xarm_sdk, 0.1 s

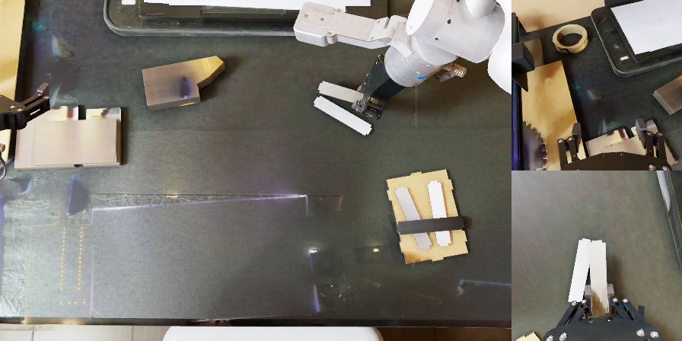R 486 -120 33, 7 23 -97, 95 -31 0, 17. L 458 335 136, 78 -18 -60, -24 -97 -3, 71. Camera 151 15 856, 27 2 -96, 1 -100 -2
right.set_servo_cartesian([485.7, -120.4, 33.0, 180.0, -14.0, 72.2])
right.set_gripper_position(208)
left.set_servo_cartesian([457.6, 335.5, 136.5, -177.5, -53.3, -16.2])
left.set_gripper_position(850)

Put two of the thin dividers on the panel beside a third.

right.set_servo_cartesian([483.2, -122.2, 33.0, 180.1, -14.4, 62.2])
right.set_gripper_position(16)
